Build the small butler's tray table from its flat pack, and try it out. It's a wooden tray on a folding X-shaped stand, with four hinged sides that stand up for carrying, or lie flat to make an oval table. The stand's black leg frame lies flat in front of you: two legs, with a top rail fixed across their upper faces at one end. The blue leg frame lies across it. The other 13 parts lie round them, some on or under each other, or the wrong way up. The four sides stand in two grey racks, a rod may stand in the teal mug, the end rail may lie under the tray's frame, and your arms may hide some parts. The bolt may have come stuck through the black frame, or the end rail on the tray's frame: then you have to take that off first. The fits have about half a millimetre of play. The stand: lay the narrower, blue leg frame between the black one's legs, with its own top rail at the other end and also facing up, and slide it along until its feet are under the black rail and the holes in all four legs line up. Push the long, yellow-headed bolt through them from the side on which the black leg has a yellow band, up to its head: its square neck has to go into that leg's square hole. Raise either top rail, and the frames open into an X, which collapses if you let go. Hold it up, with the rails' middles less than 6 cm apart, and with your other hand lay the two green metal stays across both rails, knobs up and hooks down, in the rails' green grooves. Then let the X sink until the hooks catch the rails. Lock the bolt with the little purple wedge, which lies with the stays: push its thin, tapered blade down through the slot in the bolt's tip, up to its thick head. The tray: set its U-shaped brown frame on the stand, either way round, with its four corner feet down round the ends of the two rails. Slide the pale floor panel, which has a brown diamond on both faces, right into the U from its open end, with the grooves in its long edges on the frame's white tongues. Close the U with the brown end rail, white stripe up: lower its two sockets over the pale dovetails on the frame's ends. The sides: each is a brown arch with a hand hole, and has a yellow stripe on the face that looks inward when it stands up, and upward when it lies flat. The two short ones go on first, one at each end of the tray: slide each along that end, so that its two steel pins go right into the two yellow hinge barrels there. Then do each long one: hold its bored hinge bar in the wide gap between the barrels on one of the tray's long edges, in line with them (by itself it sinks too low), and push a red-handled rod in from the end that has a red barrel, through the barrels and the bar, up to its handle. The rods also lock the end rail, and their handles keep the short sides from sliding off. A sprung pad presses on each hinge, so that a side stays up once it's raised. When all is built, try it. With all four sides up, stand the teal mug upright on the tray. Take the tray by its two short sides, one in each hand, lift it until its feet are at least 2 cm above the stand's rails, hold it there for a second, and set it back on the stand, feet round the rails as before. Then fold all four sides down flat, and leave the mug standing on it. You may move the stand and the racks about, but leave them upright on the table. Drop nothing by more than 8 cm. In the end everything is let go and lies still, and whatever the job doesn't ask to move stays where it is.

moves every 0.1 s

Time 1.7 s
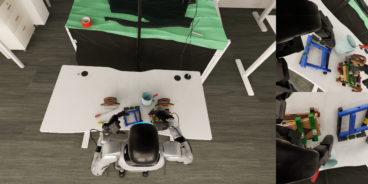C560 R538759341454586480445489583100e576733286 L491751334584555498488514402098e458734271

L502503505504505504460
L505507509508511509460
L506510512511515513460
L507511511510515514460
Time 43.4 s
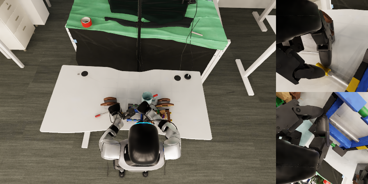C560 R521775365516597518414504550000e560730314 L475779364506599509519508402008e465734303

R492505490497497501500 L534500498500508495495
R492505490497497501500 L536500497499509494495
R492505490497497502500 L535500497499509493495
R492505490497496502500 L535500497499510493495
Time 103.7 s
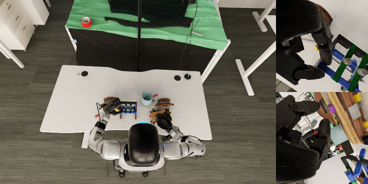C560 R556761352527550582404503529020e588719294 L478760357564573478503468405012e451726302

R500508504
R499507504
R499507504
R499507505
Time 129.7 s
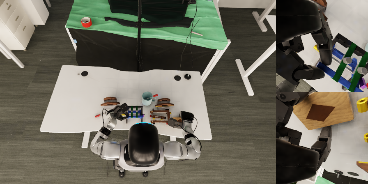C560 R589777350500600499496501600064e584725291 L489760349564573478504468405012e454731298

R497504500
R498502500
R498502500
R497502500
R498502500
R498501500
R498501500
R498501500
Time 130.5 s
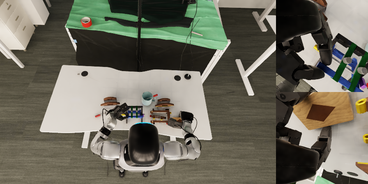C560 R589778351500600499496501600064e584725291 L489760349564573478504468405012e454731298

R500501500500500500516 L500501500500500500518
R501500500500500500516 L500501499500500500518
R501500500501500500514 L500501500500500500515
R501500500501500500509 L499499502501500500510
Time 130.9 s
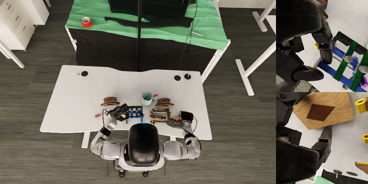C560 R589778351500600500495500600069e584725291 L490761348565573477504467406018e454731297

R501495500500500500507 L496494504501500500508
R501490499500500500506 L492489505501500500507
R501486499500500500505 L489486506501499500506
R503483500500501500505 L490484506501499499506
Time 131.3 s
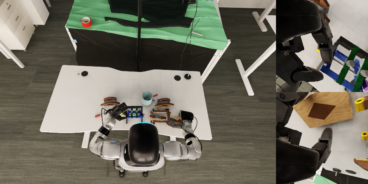C560 R589775350501600499494501600070e585724291 L487759349564574477504467406020e452730298

R502488501 L494488505501500499505
R502493501 L497492503501500499505
R502497500 L499496502501500499505
R502497500 L500496502501499499505
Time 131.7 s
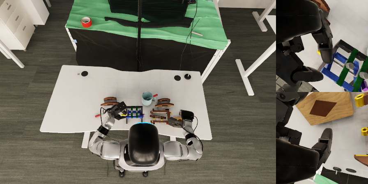C560 R588773351501600499494501600071e586723290 L486757349564574477504467406020e452729298

R502497500 L499497502501499499505
R503498500 L500497502501499499505
R502499500 L500497502501500499505
L500498501501500500505
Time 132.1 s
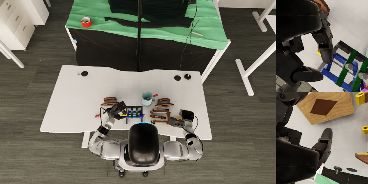C560 R589773351501600499495501600071e586723290 L486757349565573478505467406020e452729298

L500499501501500500505
L500499501500500500505
L499500501500500500505
L499500500500500500505
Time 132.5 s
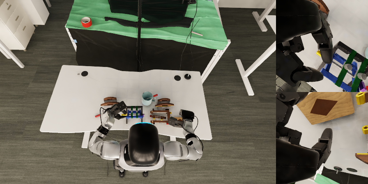C560 R589773351501600499495501600071e586723290 L486756350565573478505468405020e452729298

L500501500500500500505
L500500500500500500505
L500501499500500500505
R491494498501501498460 L503494501502508501507
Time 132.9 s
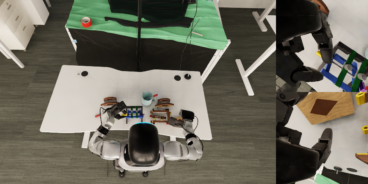C560 R589773351501600499495501600068e586723290 L486756350564573478504469405021e451728299

R481488497502501495460 L506488503505515503507
R472482498504501493463 L508484504506520504507
R469480500504500492480 L510484503506521504506
R466487498504500492491 L510484504506522504506
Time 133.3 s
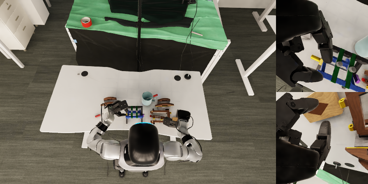C560 R581768349508600501497499600030e585724288 L488750352556578471484475404022e449724303

R466492497503500491500 L509484504507522504505
R464495497504500491500 L509484504507522504505
R464495498504500490500 L508484504507521504505
R463497497504500491500 L508483505507521504505
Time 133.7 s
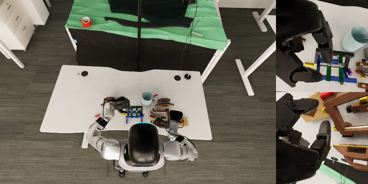C560 R569766348518598504498497600029e580729290 L491744354544583464460482410022e449720309

R463498497504500490500 L507483505507521505505
R463499496504499490500 L507483505507521505505
R464499496505499490500 L507483505507521505505
R464499495505499490500 L507483506507521504505
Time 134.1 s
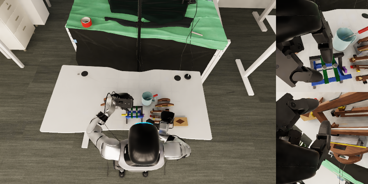C560 R557766347528596506499494600029e573734295 L494737357530588462439487422022e450715315

R465498495504499491500 L507484505507520504505
R474498497504498493500 L505489504505514503505
R478498497504498494500e479509498 L504491503504511502505
R479498498503498495500e479509495 L504491504504510502505
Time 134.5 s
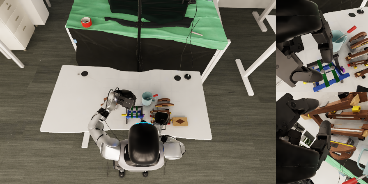C560 R549767345536593508500491600029e566737297 L496733358520591463426489433022e452712318

R477497499503498495500 L505490504504510501505
R482496501503498495500 L504491503503509501505
R485497500503498497500 L503493503502506501505
R489497500502497498500 L503492503503506501505
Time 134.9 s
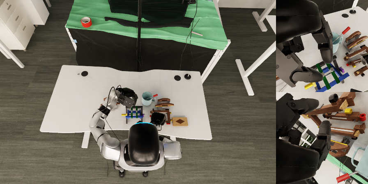C560 R546766345540591509500490600029e560739296 L497731359514592464420490441022e454710321

R491497501502497499500 L503491503503507501505
R491497500502497500500 L504490503503508501505
R492498500502497500500 L504490503503508501505
R492498500502497500500e496502497 L505491503503508500505
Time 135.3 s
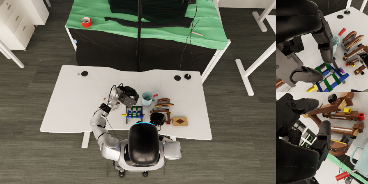C560 R545766345541591510499489599029e560738297 L498729360509594467415490448022e455708323

R494498500e497502496 L503493503502505500505
R496498501 L502495502501503499505
R498498501 L501496501500501499505
Re499501496 L502496501500500499505
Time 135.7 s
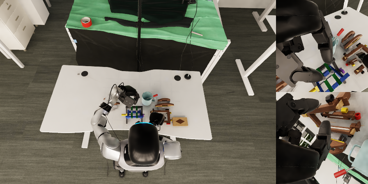C560 R543766345540591511497489599029e560738298 L498728361507594467414490451022e456708324

Re499502495 L502496501500500499505
L503496501500500498505
L502497501500500499505
L501498500500500499505
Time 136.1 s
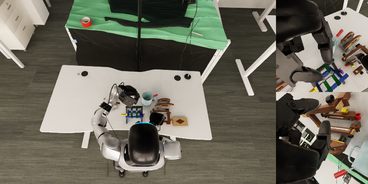C560 R543766345540591511498489599029e560738298 L499728361508594467413490451022e456707324

L500499500500500500505
L500499500500500500505
L500500500500500500505
R502503501 L500500500500500500505
R504508502 L500500500500500500505
R505512500 L500500500500500500505
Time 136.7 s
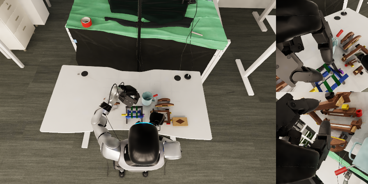C560 R544766346542590515496485599029e560738297 L499727361508594467413490451022e456707324

R505516498496501502500 L500500500500500500505
R504514498496501502500 L500500500500500500505
R504514497496501502500 L500500500500500500505
R505513497496502502500e497503492 L500500500500500500505
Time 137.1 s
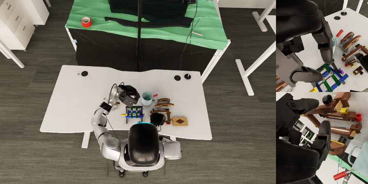C560 R546769347542590515496485599029e560739297 L499727361508594467413490451022e456707324

R505514498496502502500e496503492 L500500500500500500505
R503511499497502502500 L500500500500500500505
R500507499497501502500 L500500500500500500505
R499506497497501502500 L500500500500500500505
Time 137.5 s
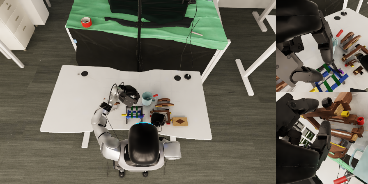C560 R547771347542589515497485599029e559739295 L499727361508594467413490451023e456707324

R499505497496501502500 L500500500500500500505
R499505497497501502500 L500500500500500500505
R499505497497501502500 L500500500500500500505
R499504498497500502500 L500500500500500500505
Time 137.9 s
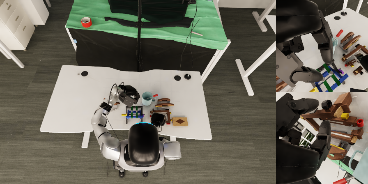C560 R547772346542590513497487599029e559739295 L499727361508594467413490451023e456707324

R499503499 L500500500500500500505
L500500500500500500505
L500500500500500500505
L500500500500500500505
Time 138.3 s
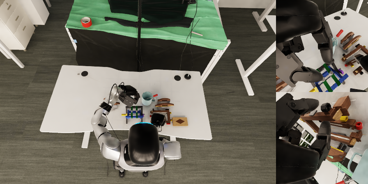C560 R547773346541591511497489599029e559739295 L499727361508594467413490451023e456707324

L500500500500500500505
R499499500501500500473 L500500500500500500505
R500499500501500500473 L500500500500500500505
R500499500501500500482 L500500500500500500505
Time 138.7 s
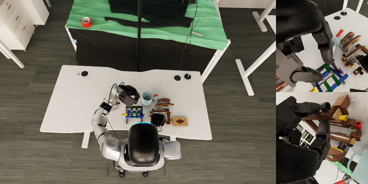C560 R547772346541591512497489599016e559739295 L499727361508594467413490451023e456707324

R500499500500500500488 L500500500500500500505
R500500500500500500488 L500500500500500500505
R500500500500500500488 L500500500500500500505
L500500500500500500505
L500500500500500500505
L500500500500500500505
L500500500500500500505
R501493500 L500503499500500500505
R501486500 L501507498500500500505
R500472498501497500490 L501510497500500500505
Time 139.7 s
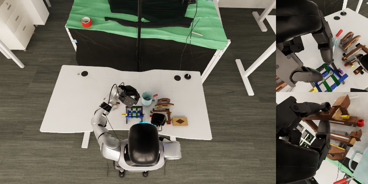C560 R547770346541591511497489599016e561738296 L499728360509594467413491451023e456708324

R499463495501493500490 L501512496500500500505
R498471496501493500490 L500510497501500501505
R494470496500488501490 L499506499501500501505
R494466496500483500490 L499504500500500501505
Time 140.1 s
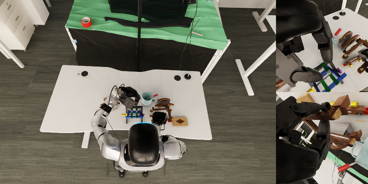C560 R548759345539591516486489598016e569735298 L500730359509594467413492452023e456709323

R496470498501486499490 L498504500500499501505
R492473502501485500490 L498504500500499501505
R493475506501483500490 L499503500500499501505
R494473508500479499490 L499502500500500501505
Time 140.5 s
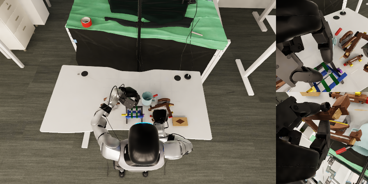C560 R546749346536590525466487593016e576729299 L500730359509594467413492451023e456709323

R492475507499477501490 L499502500500500501505
R491478507498476501490 L499501500500500501505
R491478507498476501490 L499501500500500500505
R489479507498476501490 L500500500500500500505
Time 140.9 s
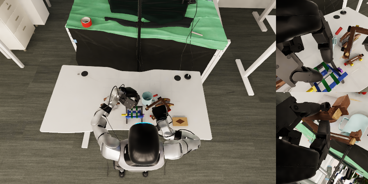C560 R544741349528590533441489580016e584719303 L499731359509594467413491451023e456709323

R490480507499477501490 L500500500500500500505
R489483507499477501490 L500500500500500500505
R490485507500477501490 L500500500500500500505
R489489506500476502490 L500500500500500500505
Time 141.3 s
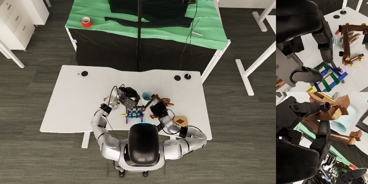C560 R541737351518590539420489560016e589710304 L499731359509594467413491451023e456709323

R490492505500477501490 L500500500500500500505
R490495505500477501490 L500500500500500500505
R490495505500477501490 L500500500500500500505
R491497505500478500490 L500500500500500500505
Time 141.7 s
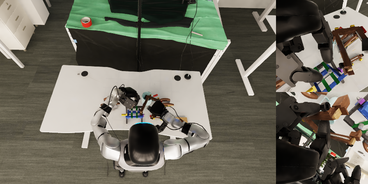C560 R537736352505590543407489534016e590705305 L499731359509594467413491451023e456709323

R491497505500478500490 L500500500500500500505
R491498504500478500490 L500500500500500500505
R490499503499478501490 L500500500500500500505
R490499503498478501490 L500500500500500500505
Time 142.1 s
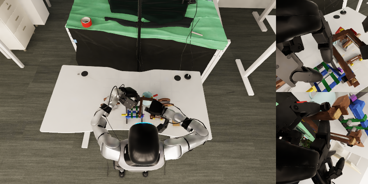C560 R533736353494590543401490506016e589703309 L499731359509594467413491451023e456709323

R491498504499478501490 L500500500500500500505
R492498504499478501490 L500500500500500500505
R492498504499478501490 L500500500500500500505
R492497504499480501490 L500500500500500500505
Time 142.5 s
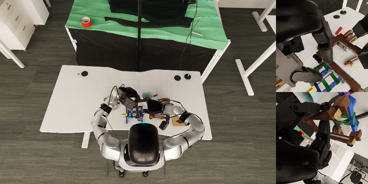C560 R529737353482590539403491477016e585703315 L499731359509594467413491451023e456709323

R494497504499483501490 L500500500500500500505
R495496504500487501490 L500500500500500500505
R495495505500487502490 L500500500500500500505
R493494505500487502490 L500500500500500500505
